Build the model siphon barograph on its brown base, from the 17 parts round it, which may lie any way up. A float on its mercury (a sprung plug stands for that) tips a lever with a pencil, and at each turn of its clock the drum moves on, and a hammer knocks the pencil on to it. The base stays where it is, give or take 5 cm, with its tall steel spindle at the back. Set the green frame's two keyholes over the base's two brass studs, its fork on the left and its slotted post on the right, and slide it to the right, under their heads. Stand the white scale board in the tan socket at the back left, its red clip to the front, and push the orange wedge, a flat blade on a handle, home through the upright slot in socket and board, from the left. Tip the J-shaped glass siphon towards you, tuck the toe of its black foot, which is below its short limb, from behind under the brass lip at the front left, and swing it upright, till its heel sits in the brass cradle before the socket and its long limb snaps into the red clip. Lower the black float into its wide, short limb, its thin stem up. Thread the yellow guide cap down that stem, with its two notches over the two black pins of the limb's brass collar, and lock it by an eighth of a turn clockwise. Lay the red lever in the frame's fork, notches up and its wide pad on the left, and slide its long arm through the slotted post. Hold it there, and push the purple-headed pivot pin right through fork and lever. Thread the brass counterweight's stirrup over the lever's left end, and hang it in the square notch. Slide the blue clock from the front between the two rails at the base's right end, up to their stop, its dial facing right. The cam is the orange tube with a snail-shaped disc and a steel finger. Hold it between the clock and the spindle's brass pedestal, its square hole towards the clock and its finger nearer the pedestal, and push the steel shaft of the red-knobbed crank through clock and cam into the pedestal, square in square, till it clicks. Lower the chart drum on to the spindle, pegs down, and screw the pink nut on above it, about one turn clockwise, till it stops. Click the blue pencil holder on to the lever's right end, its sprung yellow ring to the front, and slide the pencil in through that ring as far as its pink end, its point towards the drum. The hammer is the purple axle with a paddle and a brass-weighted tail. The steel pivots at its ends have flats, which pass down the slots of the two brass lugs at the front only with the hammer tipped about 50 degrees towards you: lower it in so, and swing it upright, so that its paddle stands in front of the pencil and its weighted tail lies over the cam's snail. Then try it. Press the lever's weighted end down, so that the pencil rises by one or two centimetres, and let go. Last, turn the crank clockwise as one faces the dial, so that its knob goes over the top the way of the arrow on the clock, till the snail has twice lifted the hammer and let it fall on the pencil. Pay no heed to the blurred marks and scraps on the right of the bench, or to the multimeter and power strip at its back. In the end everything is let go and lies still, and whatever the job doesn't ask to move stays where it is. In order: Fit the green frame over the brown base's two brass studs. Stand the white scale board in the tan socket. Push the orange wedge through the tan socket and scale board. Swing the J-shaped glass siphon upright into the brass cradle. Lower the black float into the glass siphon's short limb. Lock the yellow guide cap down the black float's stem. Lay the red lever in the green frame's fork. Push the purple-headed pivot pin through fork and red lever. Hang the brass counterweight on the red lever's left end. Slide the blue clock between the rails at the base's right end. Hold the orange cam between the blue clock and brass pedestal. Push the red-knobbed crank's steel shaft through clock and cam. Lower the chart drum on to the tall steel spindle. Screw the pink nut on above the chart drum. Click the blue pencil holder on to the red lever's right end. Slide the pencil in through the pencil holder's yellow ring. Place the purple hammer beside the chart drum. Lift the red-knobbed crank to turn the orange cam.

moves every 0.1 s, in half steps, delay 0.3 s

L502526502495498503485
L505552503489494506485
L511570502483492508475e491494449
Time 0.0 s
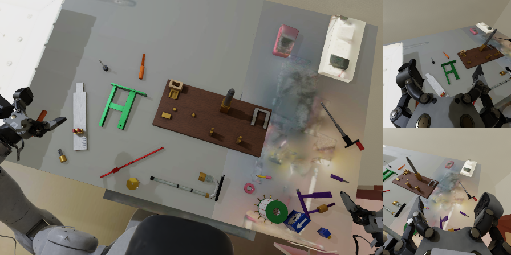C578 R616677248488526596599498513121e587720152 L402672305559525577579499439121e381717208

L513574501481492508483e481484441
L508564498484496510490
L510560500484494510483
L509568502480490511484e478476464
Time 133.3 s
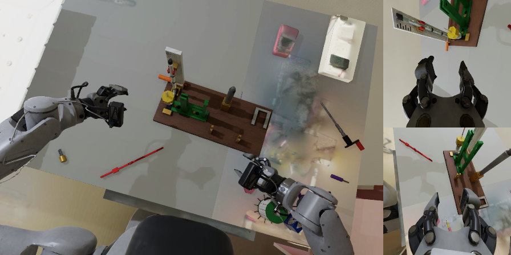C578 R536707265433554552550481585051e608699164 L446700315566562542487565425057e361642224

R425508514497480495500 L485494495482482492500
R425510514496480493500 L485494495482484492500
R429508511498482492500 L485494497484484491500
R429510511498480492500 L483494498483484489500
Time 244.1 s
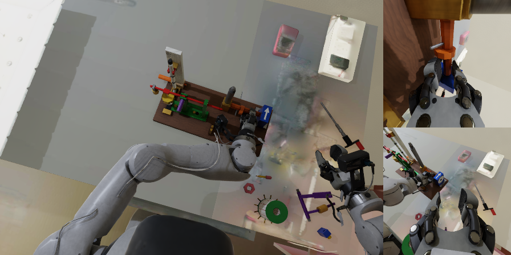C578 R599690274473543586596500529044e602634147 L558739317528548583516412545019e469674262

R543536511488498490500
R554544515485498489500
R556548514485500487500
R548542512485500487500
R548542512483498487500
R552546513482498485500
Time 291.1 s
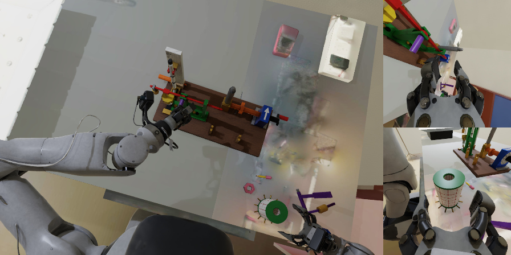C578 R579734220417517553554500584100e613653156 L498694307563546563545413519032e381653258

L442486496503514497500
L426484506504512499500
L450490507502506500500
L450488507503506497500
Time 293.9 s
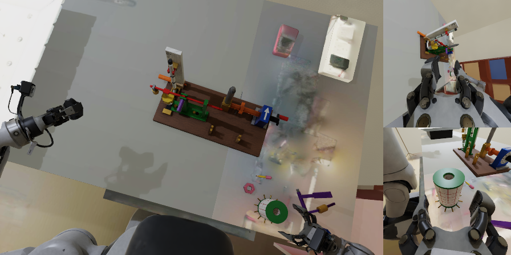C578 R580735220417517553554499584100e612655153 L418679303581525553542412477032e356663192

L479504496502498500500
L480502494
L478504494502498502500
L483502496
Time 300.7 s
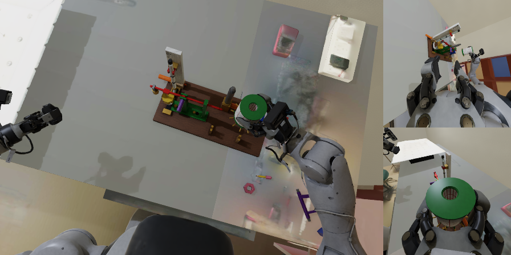C578 R538679306426517564565500576085e606697194 L404681299580524555544414474032e358663186

R474480551
R478484540500500500490
R483486532
R487488525
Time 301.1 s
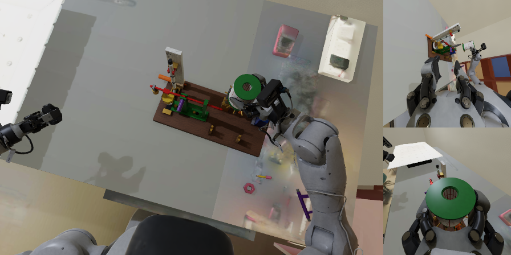C578 R534674318426516566567500575085e600697207 L404681299580524555544414474032e358663186

R493494514
R494502510
R494508510
R493508508
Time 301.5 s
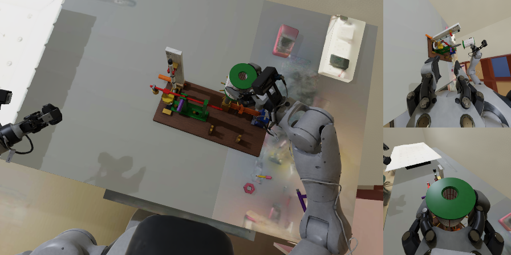C578 R531672324427516566567501574085e596696213 L404681299580524555544414474032e358663186

R495506505
R495508507500502502490e491510504
R495508507e489512505
R493506506
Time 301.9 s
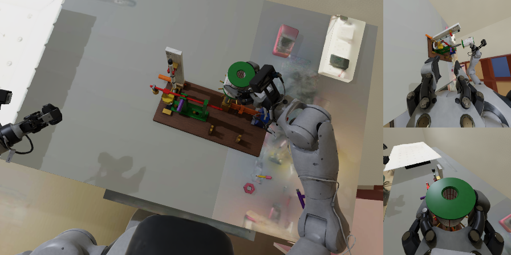C578 R530674326427516566567500574085e595696215 L404681299580524555544414474032e358663186

R497504505
hold
hold
hold
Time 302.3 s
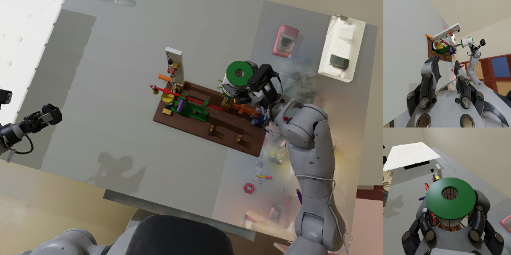C578 R529675328427516567568501574085e593697215 L404681299580524555544414474032e358663186

hold
R498496500500502498490
R500494500497504497490
R498508498
R500522498
R500524498
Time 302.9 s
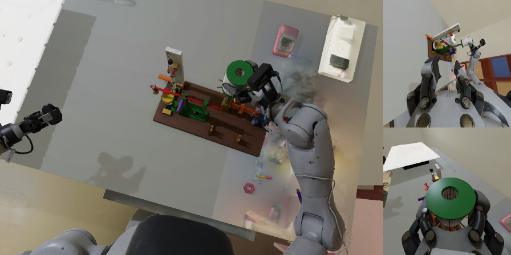C578 R530675328428517567568501573085e593698215 L404681299580524555544414474032e358663186

R502522498
R502518498
R502520498
R502518498
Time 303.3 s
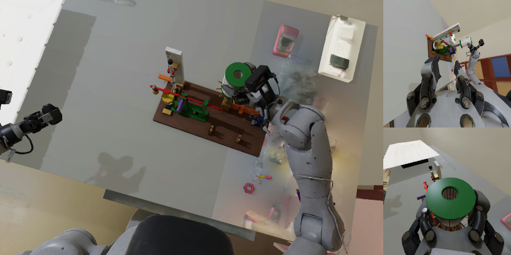C578 R529679328428517568569501573085e593699215 L404681299580524555544414474032e358663186

R502512500
R502508500
R502506500
R502506500
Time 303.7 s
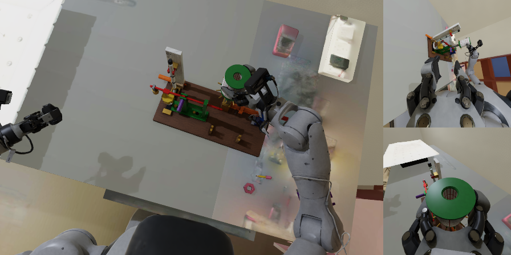C578 R529682328428517568569501573085e593700214 L404681299580524555544414474032e358663186

R500506500
R500506500
R500506500
R500506502
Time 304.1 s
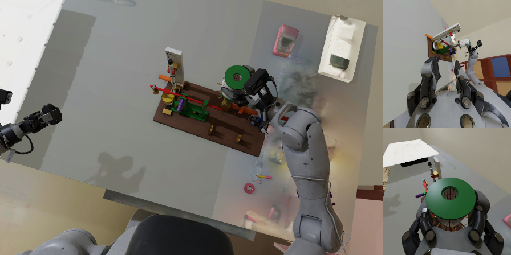C578 R529683328428517568569501573085e593700213 L404681299580524555544414474032e358663186

R500508502
R500508500
R500508500
R500508500
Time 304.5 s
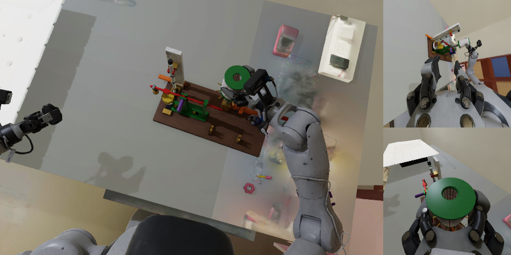C578 R529683328428517568569500573085e593700213 L404681299580524555544414474032e358663186

R500508500
R500508500
R500508500
R500508500
R500506500
hold
R502494500
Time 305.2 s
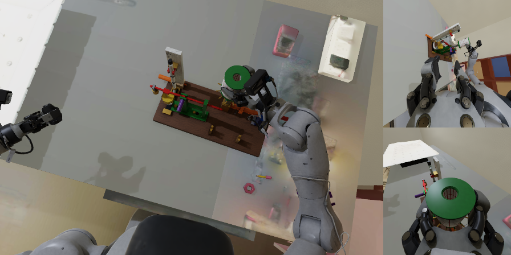C578 R529684328428517568569500573085e593701213 L404681299580524555544414474032e358663186

R502494500
R500492500
R500492500
R502494500
R502500498
R502506498
R500510500
R500508500
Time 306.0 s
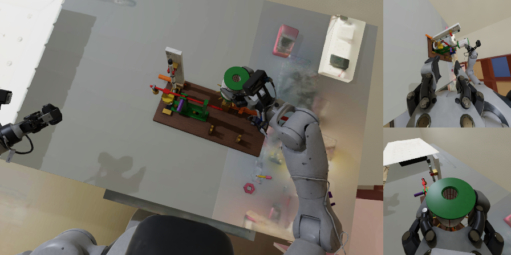C578 R529685328429518568569501573085e593701213 L404681299580524555544414474032e358663186

R502506500502500502490
R502504500
R502508500
R502510500500500502490
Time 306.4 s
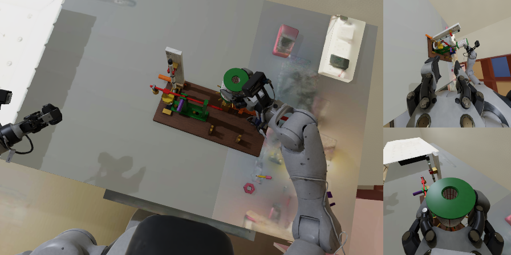C578 R529688328429518568569501573084e593702212 L404681299580524555544414474032e358663186

R502508500
R502504500
hold
hold
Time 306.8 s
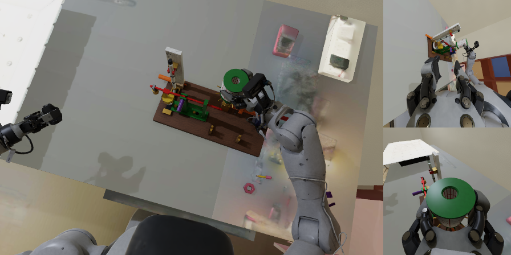C578 R529689328428516568569501573084e593703211 L404681299580524555544414474032e358663186

hold
R500508500
R500518500
R500524500
R500528500
R500534500
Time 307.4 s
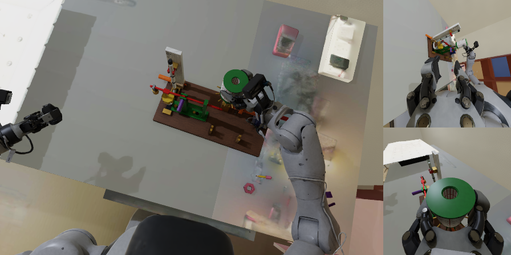C578 R529690328428516568569501573084e593703211 L404681299580524555544414474032e358663186

R500538500
R498538500
R498540500
R498542500
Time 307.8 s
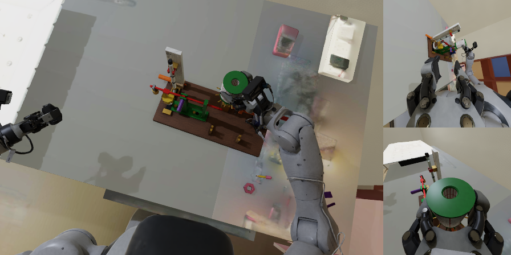C578 R530693328428514568569500573084e592705210 L404681299580524555544414474032e358663186

R498544500
R498546500
R498546500
R498546500
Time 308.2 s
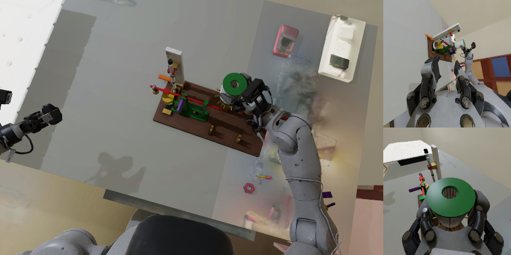C578 R530696328428513568569500573084e592706209 L404681299580524555544414474032e358663186

R498542500
R498538500
R498530500
R498528500
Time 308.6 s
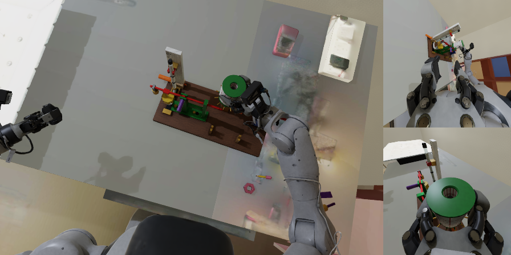C578 R530700328428513568569500573084e592707209 L404681299580524555544414474032e358663186

R498526500
R498528500
R496526501
R496520501
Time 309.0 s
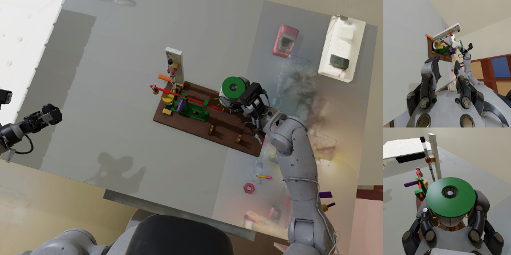C578 R530704328428514568569501573084e591708208 L404681299580524555544414474032e358663186

R496512501
R496510501
R496510501
R496510501
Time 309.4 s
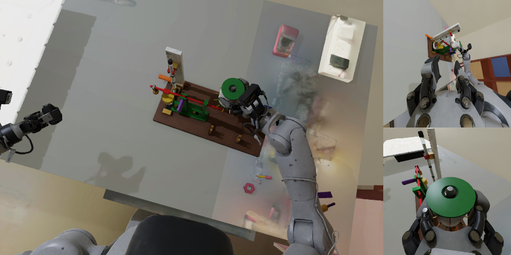C578 R530706328428515568569501573084e591708208 L404681299580524555544414474032e358663186

R496510501
R496510501
R496510501
R496510501
R496510501
R496510501
R496510501
R496510501
R496510501
R498502500
R498492500
R498494500
R498496500
R498496500
R498496500
R498496500
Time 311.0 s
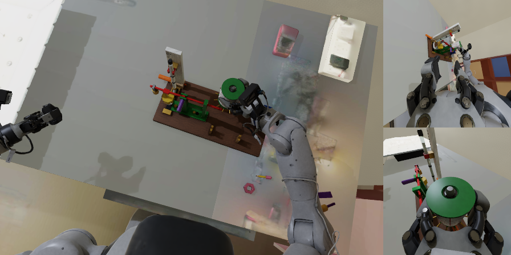C578 R530706328428516568569501573084e591708208 L404681299580524555544414474032e358663186

R498496500
R498496500
R498496500
R498496500
R498496500
R498496500
R498496500
R498496500
R500500500
R500506498
R500504498
R500508498
R500510498
R500508498
R498506498
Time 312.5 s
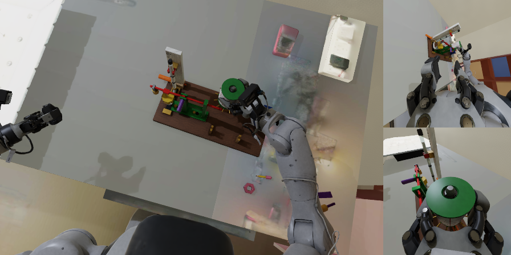C578 R530707328428516568569501572084e591708208 L404681299580524555544414474032e358663186

hold
hold
hold
hold
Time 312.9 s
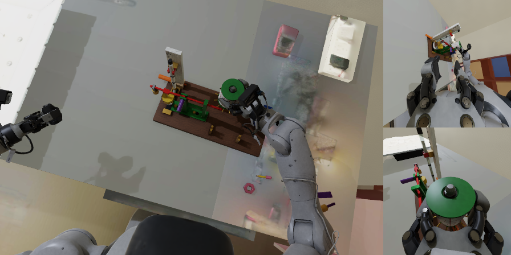C578 R530707328429516568569501572084e591709207 L404681299580524555544414474032e358663186

hold
R500506500
R500508500
R500510498
R500508498
R500510498
R500514498
R500516498
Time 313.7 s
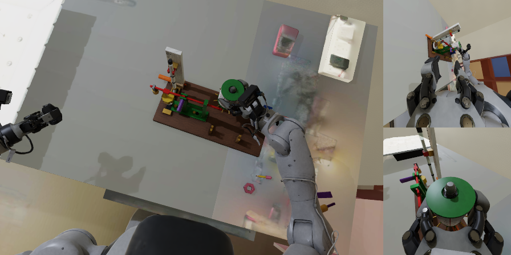C578 R530708328428516568569501572084e591709207 L404681299580524555544414474032e358663186

R500516498
R500512498
R500510498
R500508498
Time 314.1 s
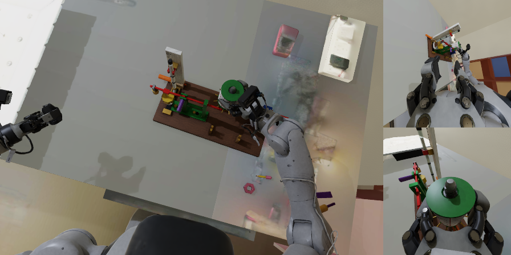C578 R530710328429515568569501572084e591709207 L404681299580524555544414474032e358663186

R500506498
R500506498
R500506498
R500506498
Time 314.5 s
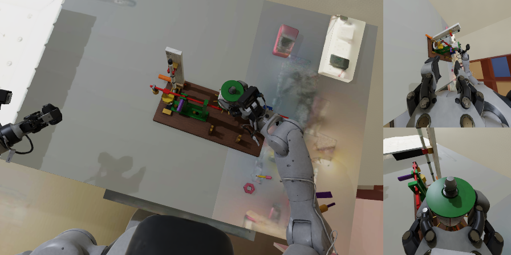C578 R530711328429515568569501572084e591710207 L404681299580524555544414474032e358663186

R500506498
R500506498
R500506498
R500504498
R500504498
R500506498
R500506498
R500504498
R500498498
R500492498
R500494498
R500494498
R500494498
R500494498
R500494498
R500494498
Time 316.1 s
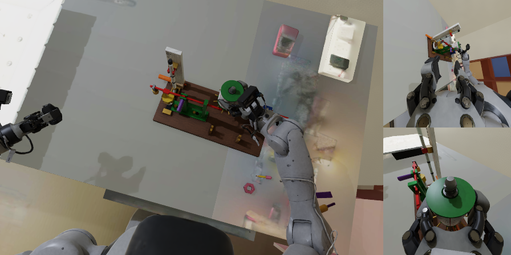C578 R530711328429516568569501572083e591709207 L404681299580524555544414474032e358663186

R500494498
R500494498
R500494498
R500494498
R500494498
R500494498
R500494498
R500498498
R500500498
R500502498
R499504496
R499506496
R499508496
R499508496
R499508496
R499508496
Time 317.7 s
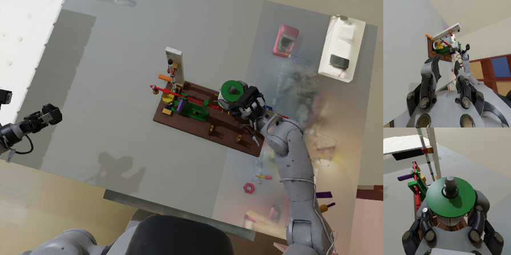C578 R530711328429515568569501572083e591710207 L404681299580524555544414474032e358663186

R499506496
R499506496
R499508496
R499508496
R499506496
R499506496
R499508496
R499508496
R499506496
R499506496
R499500496
R500492498
R500494498
R500494498
R500494498
R500494498
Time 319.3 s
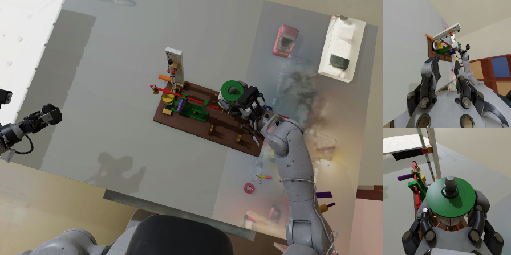C578 R530711328429516568569501572083e591710207 L404681299580524555544414474032e358663186

R500494498
R500494498
R500494498
R500494498
R500494498
R500494498
R500494498
R500494498
R500494498
R499498496
R499500496
R499502496
R499504496
R499508496
R501510496
R499508496
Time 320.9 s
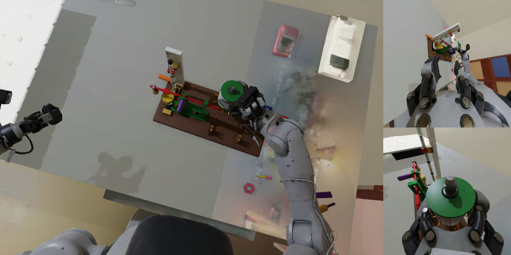C578 R530711328429516568569501572083e591710207 L404681299580524555544414474032e358663186

R499508496
R499508496
R499508496
R499508496
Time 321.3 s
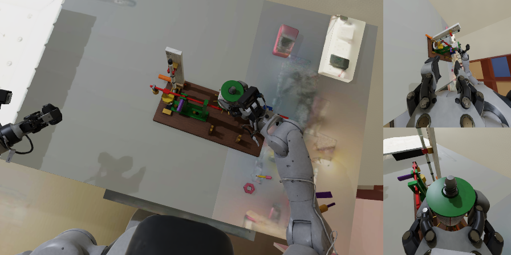C578 R530711328429515568569501572083e591710207 L404681299580524555544414474032e358663186

R499508496
R499508496
R499508496
R499508496
R499508496
R499508496
R499508496
R499508496
R499500496
R499492496
R500494498
R500494498
R499494496
R499496496
R500494498
R500494498
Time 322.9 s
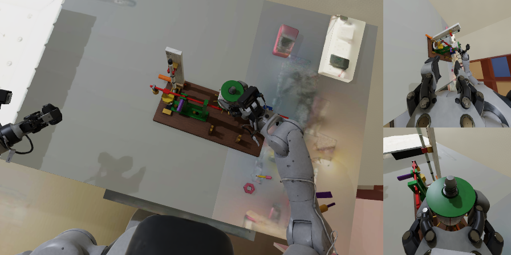C578 R530711327429516568569501572083e591710207 L404681299580524555544414474032e358663186

R499494496
R499496496
R500494498
R500494498
R499494496
R499496496
R500494498
R499498496
R499500496
R499504496
R499506496
R499508496
R499512496
R499510496
R499510494
R499510494
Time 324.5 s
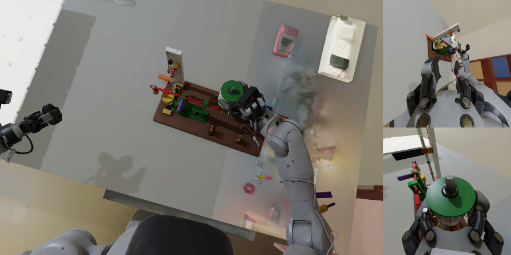C578 R530711327429515569569501572083e591710207 L404681299580524555544414474032e358663186

R499510496
R499510496
R499510496
R499510496
R499510496
R499510496
R499510496
R499510496
R499510496
R499510496
R499506496
R500502498500500500490
R500502498500500500516
R500502498500500500516
R500502498500500498514
hold
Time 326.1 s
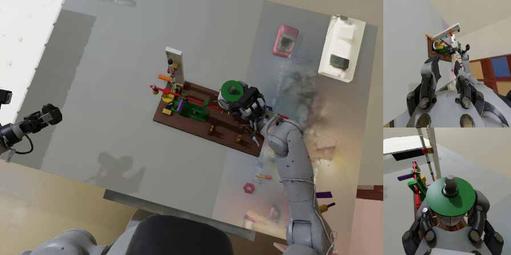C578 R530711327429515569569501572084e591710207 L404681299580524555544414474032e358663186

hold
R504498501
R504498501
hold
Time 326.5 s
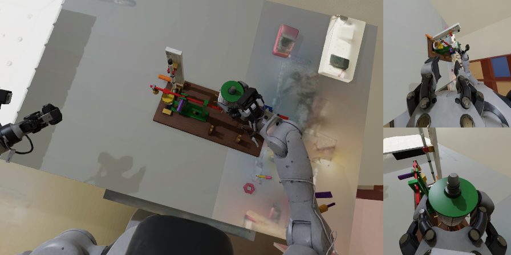C578 R530712327428516568569501572098e591710206 L404681299580524555544414474032e358663186

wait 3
R515496486
R529494471
R539494465
R539496465
R540498459498498498485
R540500450497496495485
R534512441493494485475
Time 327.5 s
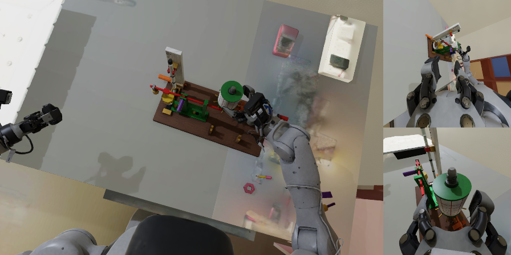C578 R535710322429515568569500572098e595709201 L404681299580524555544414474032e358663186

R529520434489492480483
R520516449490494484490
R518518449490494482486e520484469
R517522439487490478487e521478467
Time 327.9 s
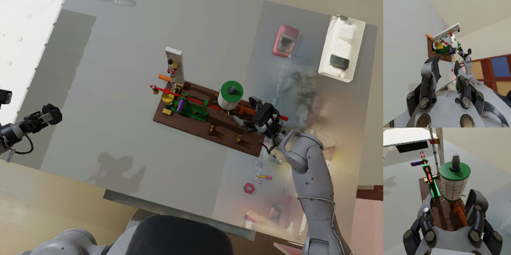C578 R542711311427523565566498575075e601705193 L404681299580524555544414474032e358663186

R514516452492492483491
R516516453492492481500
R515522439487488476500
R513514456490492484500
